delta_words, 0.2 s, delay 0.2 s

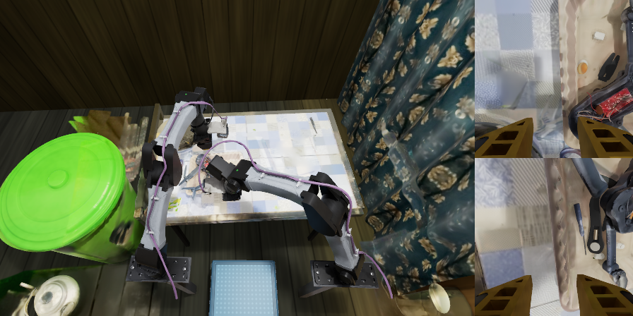R -43 856 413, -17 94 30, -3 -31 95, 35. L -127 823 607, 21 98 0, 5 -1 -100, 34. Camera 926, -1 84 54, 100 1 0

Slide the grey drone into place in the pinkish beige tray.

R right 12 up 27 near 11 tipaway 3 ccw 2 tipright 1 close 1 L right 10 down 9 near 6 tipnear 3 ccw 1 tipleft 1 open 1
